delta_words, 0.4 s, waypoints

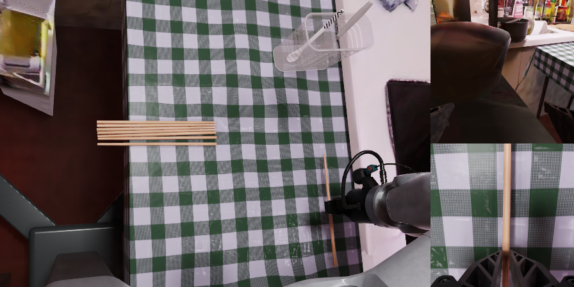R 536 820 14, -1 100 -2, 100 2 5, 5. L -389 679 68, 31 30 90, 95 -3 -32, 83. Camera 857, 31 94 16, 95 -31 0

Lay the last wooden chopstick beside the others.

R left 121 up 2 away 75 tipnear 4 ccw 30 tipleft 2 close 5
